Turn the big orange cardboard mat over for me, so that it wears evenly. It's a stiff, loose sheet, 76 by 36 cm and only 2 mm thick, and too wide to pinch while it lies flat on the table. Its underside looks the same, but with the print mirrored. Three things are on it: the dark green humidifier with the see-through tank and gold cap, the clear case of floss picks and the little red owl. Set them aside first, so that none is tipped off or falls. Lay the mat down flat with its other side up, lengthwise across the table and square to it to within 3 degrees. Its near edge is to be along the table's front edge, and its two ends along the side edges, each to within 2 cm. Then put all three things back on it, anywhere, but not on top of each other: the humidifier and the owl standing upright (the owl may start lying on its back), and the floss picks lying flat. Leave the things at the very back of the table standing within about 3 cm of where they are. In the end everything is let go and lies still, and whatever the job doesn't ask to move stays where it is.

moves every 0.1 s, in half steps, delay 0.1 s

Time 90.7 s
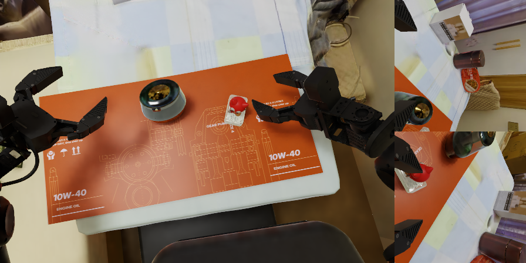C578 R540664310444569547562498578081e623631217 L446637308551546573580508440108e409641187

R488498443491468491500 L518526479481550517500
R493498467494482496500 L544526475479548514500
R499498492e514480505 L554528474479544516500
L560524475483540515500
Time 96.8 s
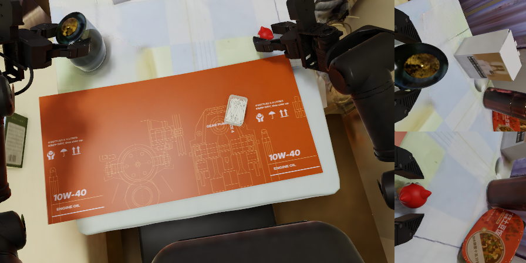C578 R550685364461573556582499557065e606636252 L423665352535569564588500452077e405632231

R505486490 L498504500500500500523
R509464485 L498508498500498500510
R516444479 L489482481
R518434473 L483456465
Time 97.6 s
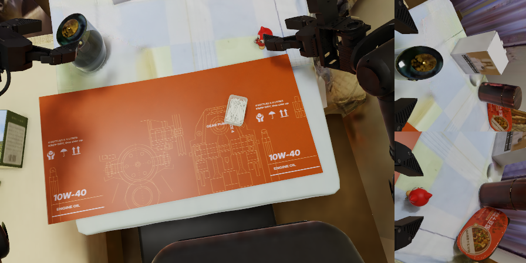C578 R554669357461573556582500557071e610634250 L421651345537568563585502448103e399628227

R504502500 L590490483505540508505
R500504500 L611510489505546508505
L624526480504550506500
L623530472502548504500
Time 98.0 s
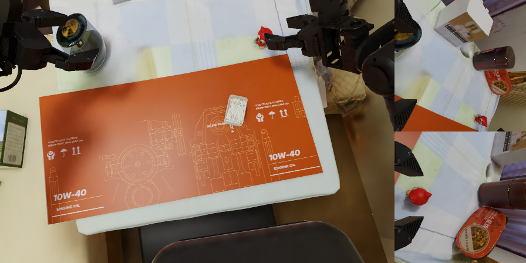C578 R554669357461573557582499557071e612632250 L441648341551568553566509425106e398625228

R500504498 L622536460500546502500
R500504498e514488503 L620538453500546500500
Re516486503 L615542447498542500500
R506502500 L613544443498540500500
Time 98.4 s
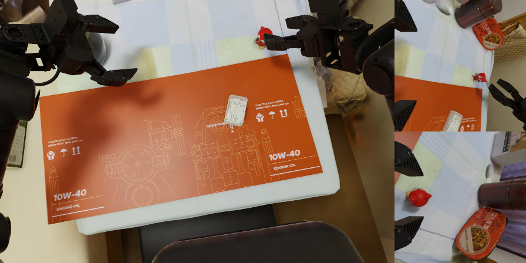C578 R554669357461573556582500557071e613631250 L466653332566567534537510408107e401627232

L613544441498540500500
L613548443496538502500
L611554445494536504500
L611556445492536505500
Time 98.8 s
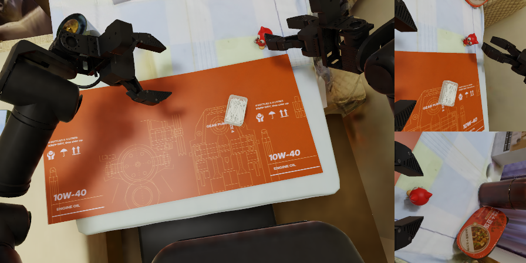C578 R554669357461573556582499557071e614630251 L490661321573567513509509401107e409631238

L604556450491534509500
Re512488503 L600554456491532509500
Re514486503 L583548464491526509500
L566544471491520509500
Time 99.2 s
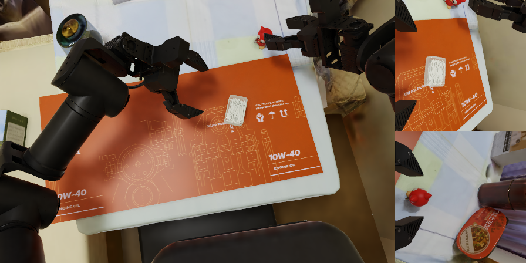C578 R554669357461573556582500557071e615630251 L511671311570571492485504401107e420633246

L533528487495510508500
L508514497
L496508502
L498508500
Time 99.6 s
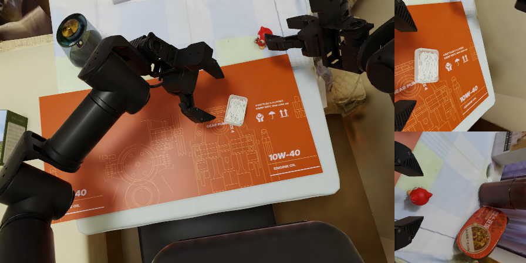C578 R554669357461573556582499557071e616629251 L518675309567573485478501402107e426633250

L498508498
L498504498
L498504498
L498504500
L498504500
L498504500
L498504500
L498504500
L498504498
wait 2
L514520497
L531538494
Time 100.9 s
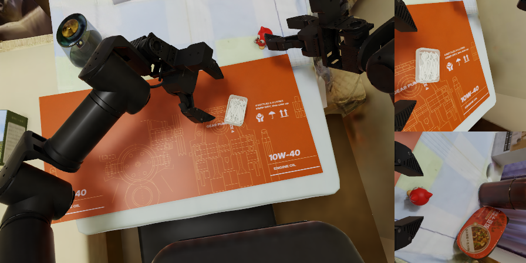C578 R554669357461573556582499557071e616629251 L518676309566574486478500402107e427633250

L547552488498498498500
L551558486
L545554486
L537544487
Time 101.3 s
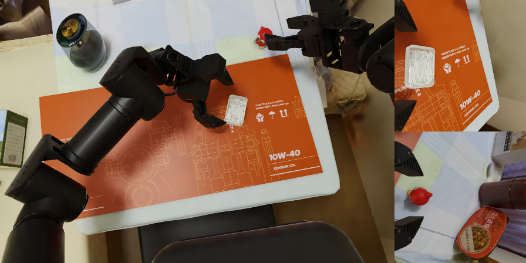C578 R554669357461573556582499557071e616629251 L526686307567573486479500402107e432636249

L525532492
L519522493
L510510497500498500460
L504504498500498500460e494494506
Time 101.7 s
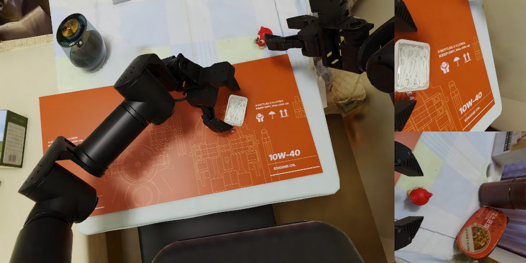C578 R554669357461573556582499557071e616629251 L531691306567573486480500402105e436638249

L502502498500500500462e492492505
L498502502502500502479
L500500502500500500483
L500500502500500500483
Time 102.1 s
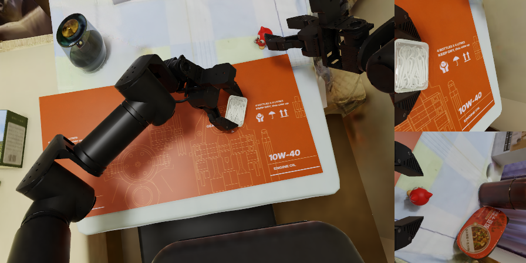C578 R554669357461573556582499557071e616629251 L531691305567573486480500402082e435637250

L500484502500500500483
L500468502
L502456504
L500456504
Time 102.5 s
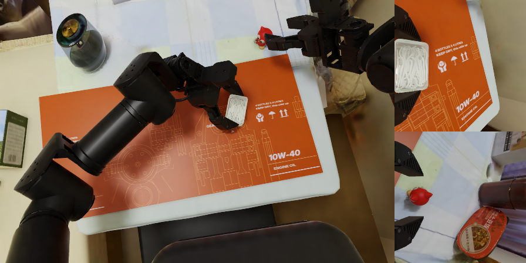C578 R554669357461573556582499557071e616629251 L531688305566573486480499402082e435636250

L500472502
L500490502
hold
hold
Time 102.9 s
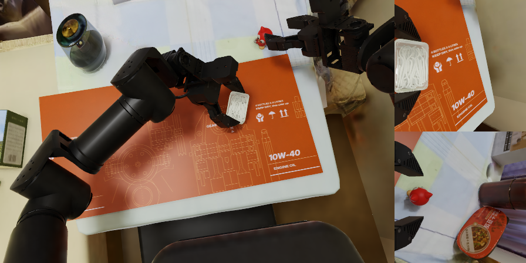C578 R554669357461573556582499557071e616629251 L531684306566573486480500402082e434636251

R502506470512502499500 L486492529504492500490
R505512442524502496500 L471488558508484501490
R508528400533500491500 L455486589510476501490
R511528383539500487500 L446488602508474501490
R511536360541500485500 L433496611504470500490
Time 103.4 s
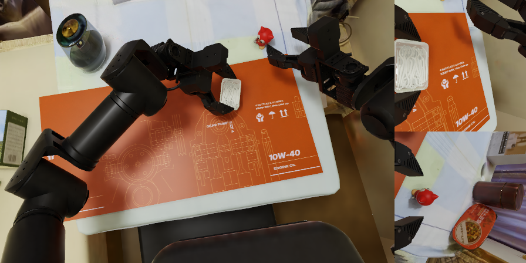C578 R556668347466559573583483553071e623630230 L525682318567574497491504400082e433634252

R514536353543502485500 L429502617502468498490
R516540345542502481500 L425508612496466496490
R518538347540502479500 L423510610494466494490
R522530353536502475468 L423510606494464496490
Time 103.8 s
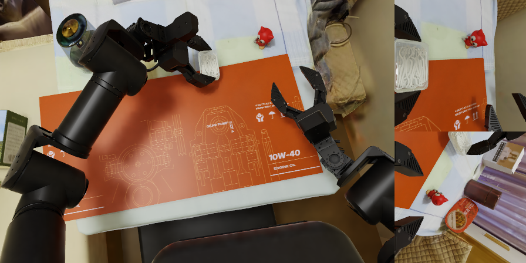C578 R560669321474531591580453538071e628621199 L510684341567573512514503401082e433630256

R525522360536504471468 L428510601494464498490
R523512363533504464475e487468435 L446512578496470500490
R523512367527502460490e485466439 L459516561498476500490
R516510371522502456500 L479522536500486500490
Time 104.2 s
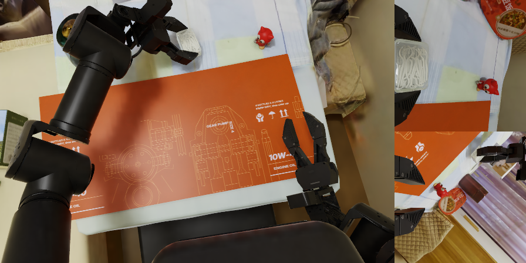C578 R565670294481508598566427519041e627614185 L497687358564573525537500407082e438625261

R508516370516504451500 L490522519500494500490
R494520371510502455500 L498518506e505486510
R486528370506502454500 L498514504e499488508
R480536372505502458500 L494510502502500504526
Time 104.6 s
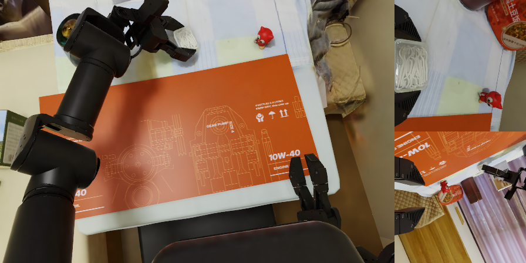C578 R565672268483500599536407506039e622608173 L495691362563573527541499409082e441623264

R474542374505504462500 L498504502500500502526
R469546387503504466500 L502500500500500500522
R464550397502502470500e439522465 L502500500500500500510
R458552426504502478500e441538481 L489480491
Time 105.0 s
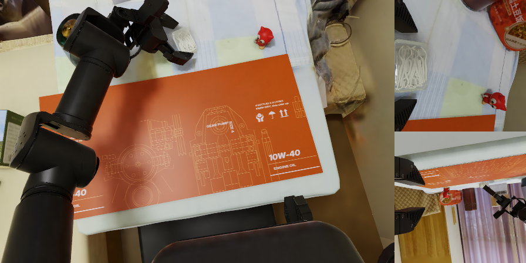C578 R561678247485500599513401502039e611608163 L495692362562573528541500409105e441622264

R452556450501500486500 L474462480498502502500
R449546484501500492500 L471466456496512506462
R452542504 L483476438491520507462
R454528518 L487496413485526511467e449492484
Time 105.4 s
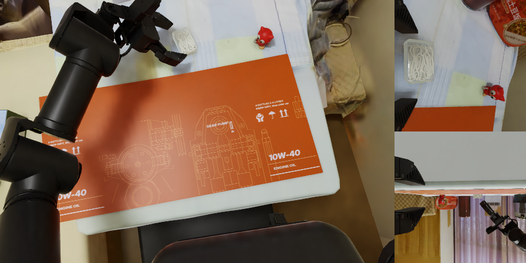C578 R552689235485501599500400501039e600616161 L490686358561575524538499407104e432623261

R460518521 L490502399483528515483e451492484
R468508522e491528517 L492502405487526515500
R476502520e500524520 L501500418489522511500
R485498513 L499508442491514507500
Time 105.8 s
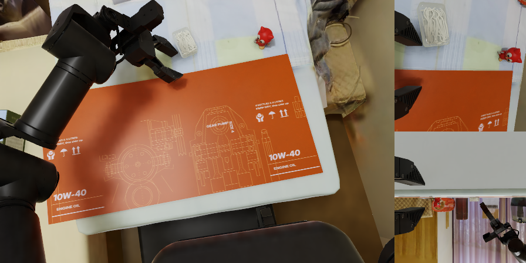C578 R544693239485501599500400501039e595623163 L487685337556583502519490402070e423622258

R494498506 L499512464494506504500
L497522482
L499528492
Re507506509 L500520496
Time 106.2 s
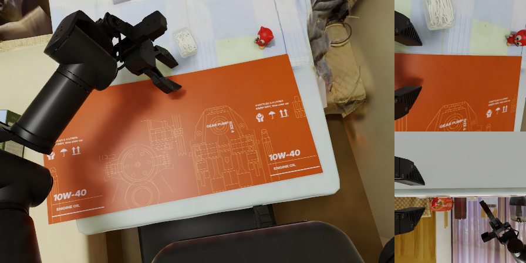C578 R542693240485500599500400500039e595624164 L487687331554584497515486402070e420622256

Re507506509 L502510498
R498496502 L502504500
hold
hold
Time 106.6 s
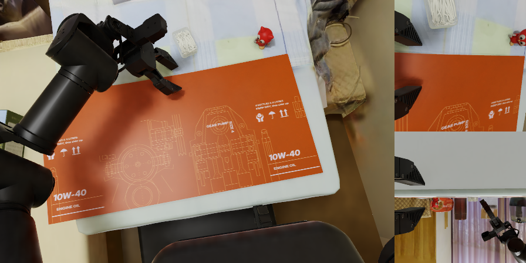C578 R542693240485500599500400500039e596625165 L487689330554584497515486402070e421623256

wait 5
L500506500
L500512498
L500512498
L500510500
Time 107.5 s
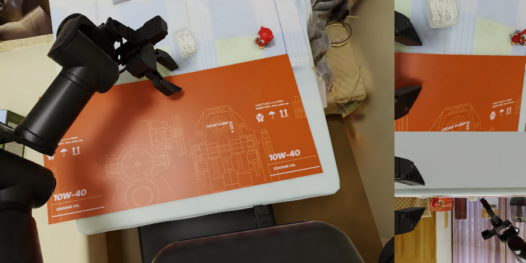C578 R542693240485500599500400500039e596625165 L487691330554584497515486402070e421623256

L500510500
L500512500
L500500500
L500500500
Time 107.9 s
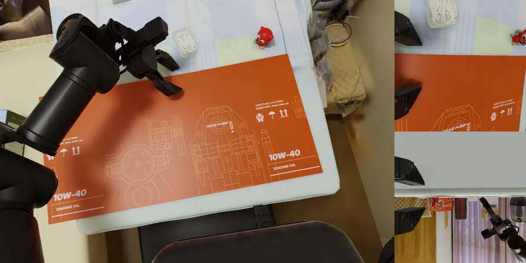C578 R542693240485500599500400500039e596625165 L487692330555584497515487402070e422624256

hold
hold
L502500480
L503500460
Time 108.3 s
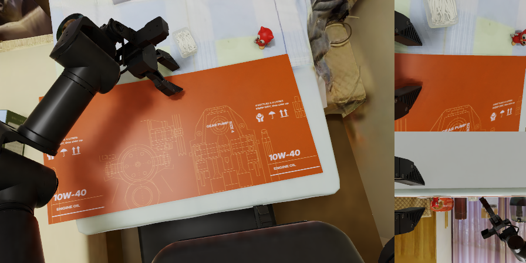C578 R542693240485500599500400500039e596625165 L488692330554584497515487402070e421624255

L506504446
L509504443
L511498441
L511496439
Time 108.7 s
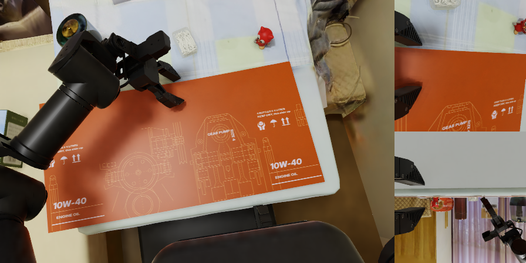C578 R542693240485500599500400500039e596625165 L489692321554584498516487402070e416626249

L511500441
L511500443
L508502444
L508502448
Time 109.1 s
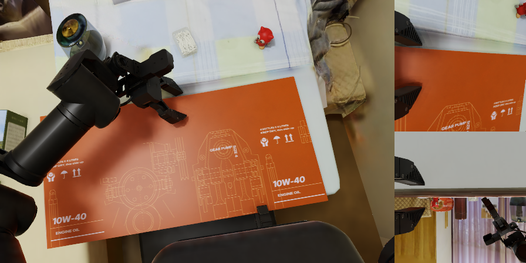C578 R542693240485500599500400500039e596625165 L490692311554584497516487402070e411628243

L505500466
L501468486
L498436498
L499446508
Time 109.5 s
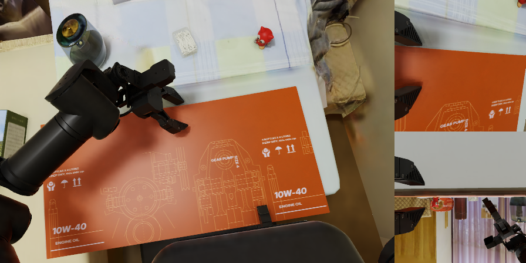C578 R542693240485500599500400500039e596625165 L491689303554584496515485402070e408628240

L499480508
L498502500
L498504500
L500500500
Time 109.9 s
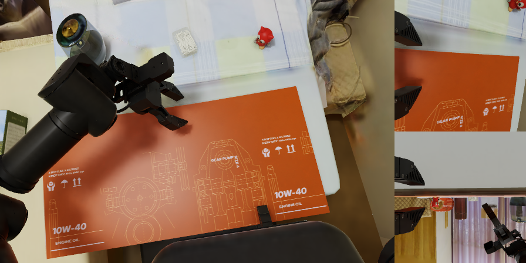C578 R542693240485500599500400500039e596625165 L491685304554584497515486402070e407627241

L500500500
hold
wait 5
R502500498500500500461 L496498470493494489500
R502500498502500500461 L491496439486490479500
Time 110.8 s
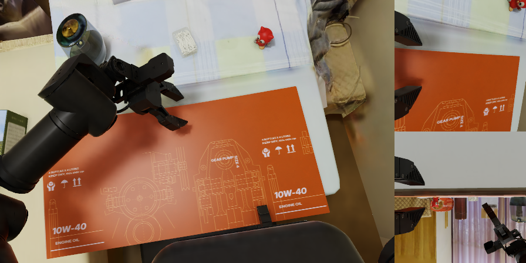C578 R542693240485500599500400500034e596625165 L491685303556583496516485402070e406627239

R502500500502500500471 L485494411478484470500
R502504502500500500490 L488488397475480464500
L489488389471478462500
L493486389469476461500
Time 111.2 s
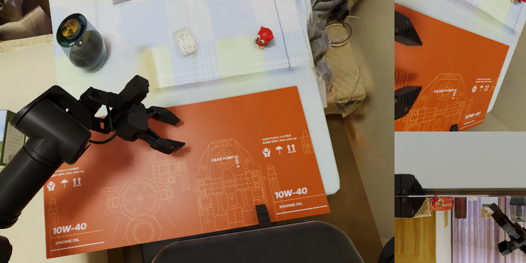C578 R543693240485500599500400500002e596625165 L490682285574567492521465409070e399630221

Re509508513 L496484393467474461500
Re511510513 L500484398465472461500
L502484402465472463468e491482383
L504486402465472465468e499476388
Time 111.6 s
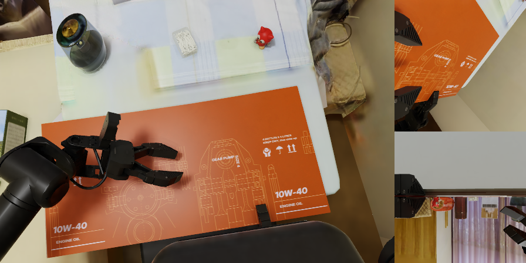C578 R543693240485500599500400500002e597626167 L490678264592540495523438425067e394627197

L507484406465468465476
L507488408464468467492
L509490410464466469500
L509492414464464471500
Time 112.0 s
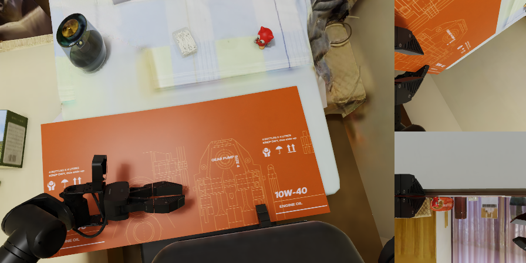C578 R543693240485500599500400500002e597626167 L492674246598516510519417448039e395621176

L507494418464462471500
L506498424466460473500
Re507506511 L502504428468456475500e567464395
Re507506511 L500508430470454478500e580462398
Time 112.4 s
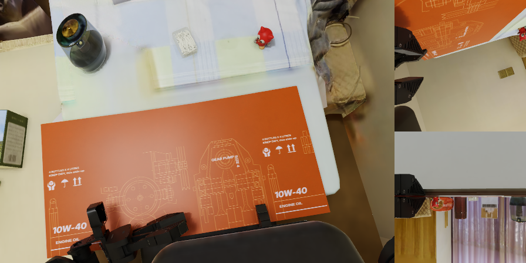C578 R543693240485500599500400500002e598626167 L494673231593501536511404474039e402613157

L495518437474450480500
L493522441477448482500
L492530447481448486500
L490536453485448491500
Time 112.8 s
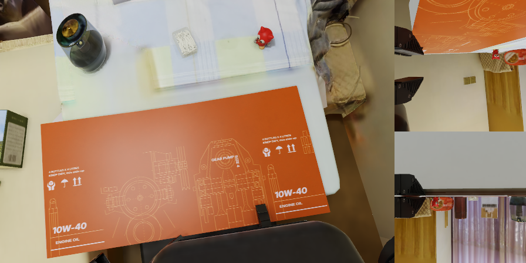C578 R543693240485500599500400500002e599626168 L492676219574498567504400492039e421608139

R502482504500502500499 L503544468491456493500
R503462510502502502499 L516550477492466495500
R511442535509508509499 L528552496496480498500
R523434562517512515499 L540552505500490500500
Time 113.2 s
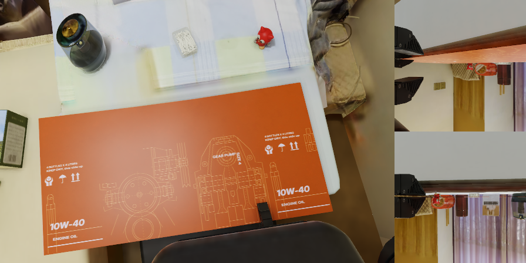C578 R543688242487498599502400498002e600625168 L494685213552500586500400500039e440609132

R535430591522516522499e516518527 L539542513
R542432608526518526499e513528535 L537536511
R541426616528516530499 L519520508e493530515
R545426612526514532499 L506504504e475516512
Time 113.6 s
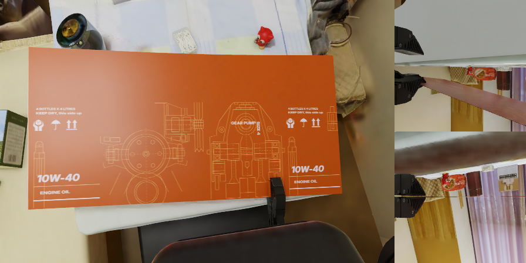C578 R550675261500482598517403482002e603628173 L501693215549500587500400500039e449617134

R550422608523512536499
R552422606519510538499
R554418603515506541499
R558416597510504547499
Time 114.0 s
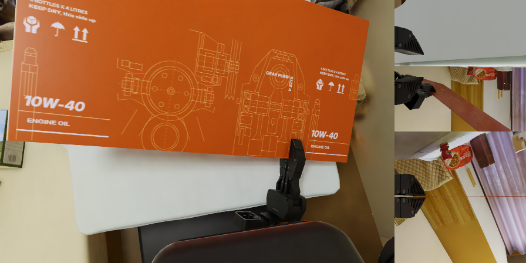C578 R561660282515472595540414468002e606631179 L502693215549500587500400500039e446618135

R561414587502502550499 Le481508507
R562412579498502552499 Le479508508
R561416565496500556499 L504500498
R560422555493498558499
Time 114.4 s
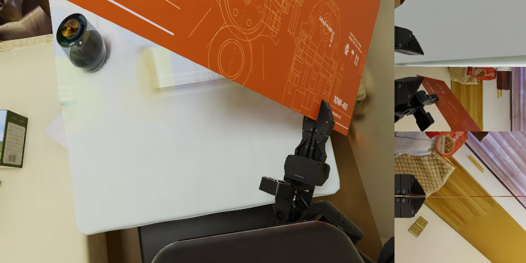C578 R573645300526481595569435468002e612629182 L501693215549500587500400500039e444619136

R555428542492498556499
R549432536494498556499
R542444525498496556499
R539450517502494554499 Le486506505
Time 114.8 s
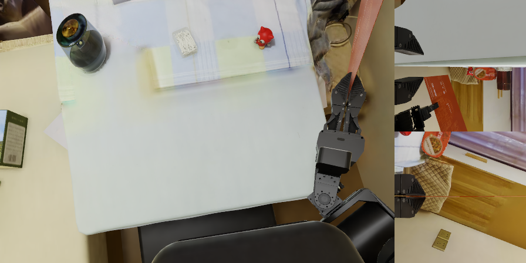C578 R582633309527500596591469474002e614624178 L502693215549500587500400500039e443620137

R528466506506488553499 Le483506507
R520474498510486553499
R511496487512482549499
R500508480514478545499
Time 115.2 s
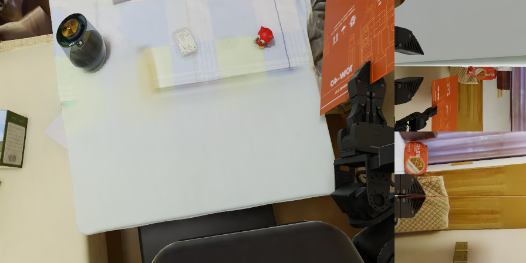C578 R585626311517505598598505483002e613618171 L502693215549500587500400499039e442620137

R492526471515474543499
R485532467517472543499
R477544460517470543499
R469546457517468543499
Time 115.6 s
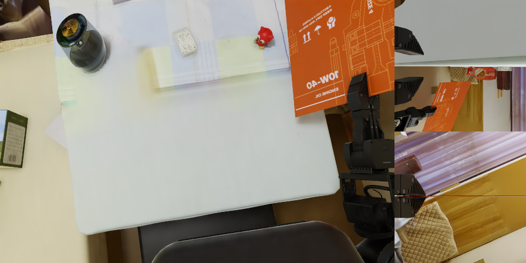C578 R582628306496494600592540506002e612612166 L502693215549500587500400499039e442620137

R466552453513468543499
R462554451511468543499
R456562442507466543499 Le490504505
R453566436504466544499 Le488504505
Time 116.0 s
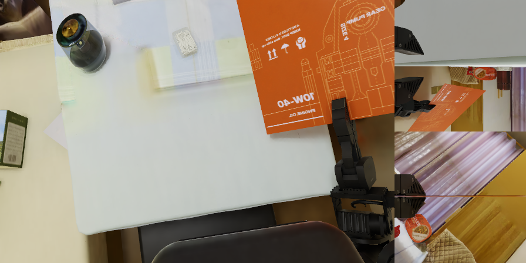C578 R573638295475476594565568535002e615614170 L501693215549500587500400500039e441620137

R450574426497470544499e494510500
R448580418489474543499e483508489
R453584410481484541499
R455588406477490536499
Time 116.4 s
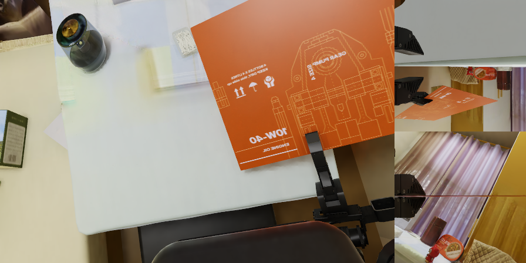C578 R563652279465468588531585543002e614615170 L502693215549500587500400500039e440621138

R458590400472498530499
R462592401468504526499
R464590399464512523499
R464590397462516521499e432488452
